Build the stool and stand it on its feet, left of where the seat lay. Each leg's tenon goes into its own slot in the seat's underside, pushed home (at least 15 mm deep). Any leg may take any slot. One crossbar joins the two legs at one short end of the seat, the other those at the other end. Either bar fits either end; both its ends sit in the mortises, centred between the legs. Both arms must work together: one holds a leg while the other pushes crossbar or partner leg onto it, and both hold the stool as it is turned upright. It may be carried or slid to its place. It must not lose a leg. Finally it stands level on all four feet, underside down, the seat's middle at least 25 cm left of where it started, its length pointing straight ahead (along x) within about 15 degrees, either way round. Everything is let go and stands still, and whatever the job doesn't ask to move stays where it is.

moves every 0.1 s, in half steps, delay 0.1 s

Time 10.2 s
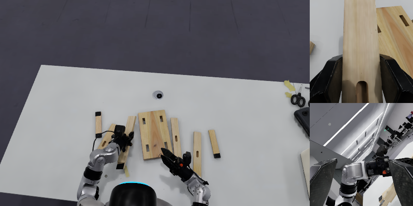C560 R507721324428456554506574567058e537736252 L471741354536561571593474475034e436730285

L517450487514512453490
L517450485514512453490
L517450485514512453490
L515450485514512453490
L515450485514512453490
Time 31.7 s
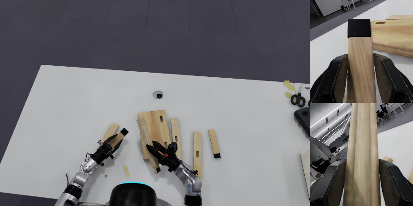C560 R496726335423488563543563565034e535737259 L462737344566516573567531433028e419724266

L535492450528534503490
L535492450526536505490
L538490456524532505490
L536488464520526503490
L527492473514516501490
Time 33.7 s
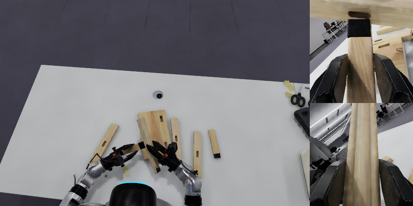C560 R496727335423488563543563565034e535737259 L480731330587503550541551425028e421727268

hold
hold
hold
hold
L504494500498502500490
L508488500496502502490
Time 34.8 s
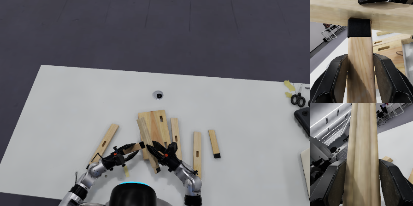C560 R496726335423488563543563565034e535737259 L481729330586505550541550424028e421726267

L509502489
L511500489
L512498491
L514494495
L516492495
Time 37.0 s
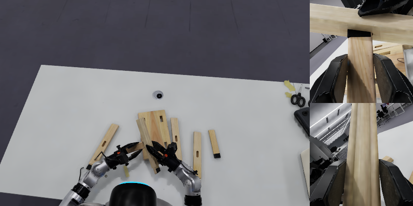C560 R496727335423488562543563565034e535737259 L485727330587505550541550424028e421726269

R504498502500502500490 L500500498498500500490
R504498502
R504498502
R504500502
R504500502
R504500502
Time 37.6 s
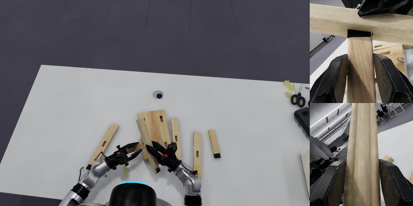C560 R496727335423488562543563565034e535737259 L485727330586505550541550424028e421726269

R504500502
R504500502
R504500504
R504500504
R502500504
R502500504
R502500504
R502500502
R502500502
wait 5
L500500500502500500529
L500500500500500500529
L498502500500500500524
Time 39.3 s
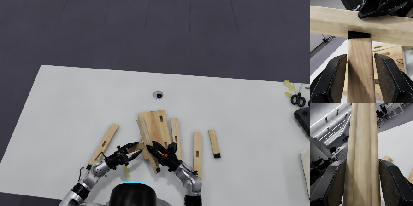C560 R497727335424488564544563564034e535737259 L485726330587504550541550424041e421726269

R494498496 L498506504498500502506
R496498496 L498506504
R496500496 L498506504
R496498496 L498508502
R496500498 L480508493
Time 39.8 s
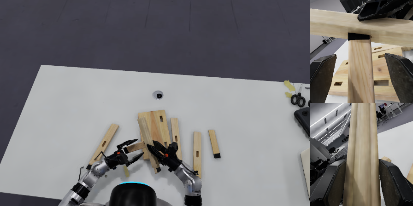C560 R497727335424488564544563564034e535737259 L485726330587504549540551424055e421726268

R496500498 L463508482
R502496502502504494490 L459506474492496498505
R506490506501512486490 L469498474488496495500
R515484511501520476490 L503494476475498489500
R519482513501526472490 L527494481467496486500
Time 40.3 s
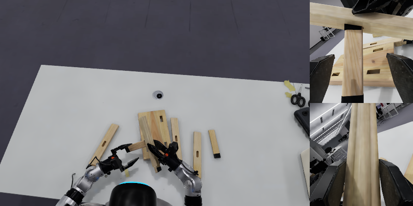C560 R498726336427492568550560562034e535737259 L480727325587506549541546421060e417723264

R521480513500528470490 L547500481457496484500
R519476513502528470490 L555508477451496485500
R519476513502526470490 L555508477451498485500
R519478515500526470490 L555508477455498486500
R525480515500528470490 L543510482463500490500
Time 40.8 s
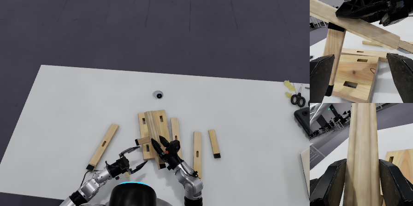C560 R505721339443507582575545548034e535737262 L489725322587508549547517413060e418724263

R527484513498528470490 L533510484472500493500
R539488510498528468490 L516512491484500499500
R548490507496528468490 L508510494492500500500
R560496507496530468490 L504508496
R564498505496530468490e533484520 L502506498
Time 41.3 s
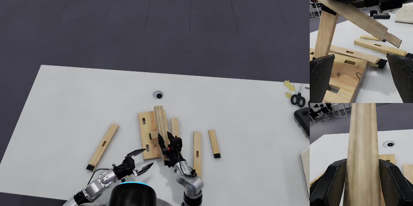C560 R514716341466518592592526529034e535735269 L493726321587511548548503412060e420726265

R566498505496530468490e543480516 L502506498
R560494505497526472490 L502506498
R534494504497516484490 L502506498
R536504504497514484490 L502506498
R534510504497514484490e534486492 L502506498
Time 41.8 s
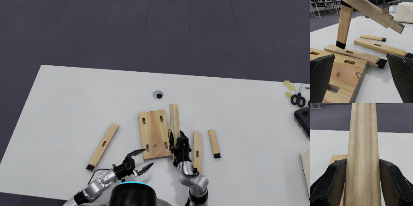C560 R526714341488524596599507511034e540733273 L493726320587511548548503412060e420726264

R534508506497514486490e537486488 L502504498
R520514505500510492490
R506518504
R508518504500504496490
R510512505502504496490
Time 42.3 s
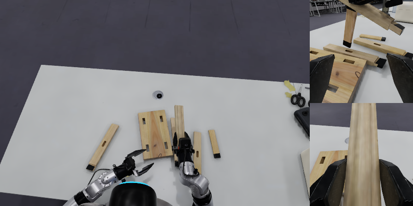C560 R531717341495526597600501505034e545731269 L494726320587512548548502412060e421726264

R506508504
R508510504
R504512504e513494487
R506512504e515494489
R504506504
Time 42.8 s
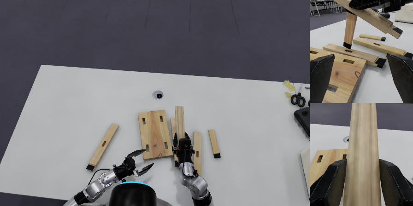C560 R531719341496526597600500504034e546731267 L494726320587512548548502412060e421726264

R504500504
R506500502
R506502502
R506500502
R506500502
R506500502
R506500502
R506500502
R506500502
R506500502
R506500502
R506500502
R506500502
R506500502
R506500502
R506500502
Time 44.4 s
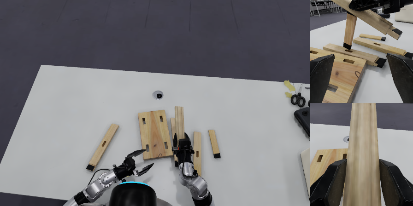C560 R531720341496525597600500504034e547731266 L494726320587512548548502412060e421726264

R504500502
R504500502
R504500502
R504500502
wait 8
R496504500500498498490
R494508498500496496490
R490514497500496496490
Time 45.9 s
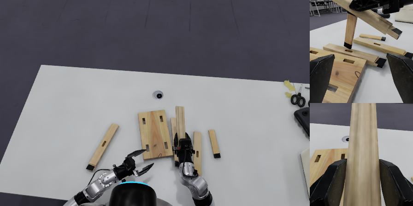C560 R532720341497525597600498503034e547731266 L494726320587512548548502412060e421726264

R490518495500496498490
R494514496
R498512498
R498510496498498500490e514492491
R498510492494498500490e514492495
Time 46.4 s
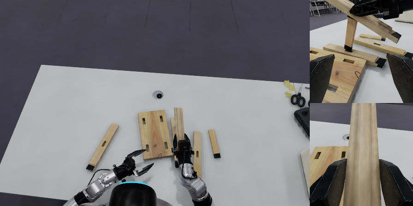C560 R531722341496525597600497505034e548731264 L494726320587512548548502412060e421726264

R496512494490498501490
R494512496488498503490
R496514502488498501490
R498514506490500501490
R499510510492500500490
